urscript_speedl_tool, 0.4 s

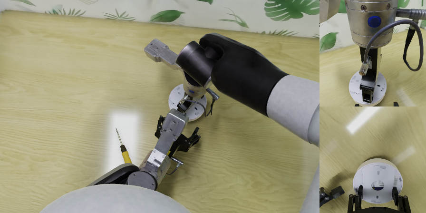R 81 1050 317, 0 100 0, 70 0 72, 58. L 53 1037 255, 40 58 71, 88 -1 -48, 68. Camera 1105, 0 96 28, 100 0 0

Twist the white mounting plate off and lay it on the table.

speedl(in_tool([0.000, 0.000, 0.004, 0.00, 0.00, 0.00]), a=5) # right
rq_move(193) # right
speedl(in_tool([0.002, 0.000, -0.001, 0.00, 0.00, 0.00]), a=5) # left
rq_move(1) # left
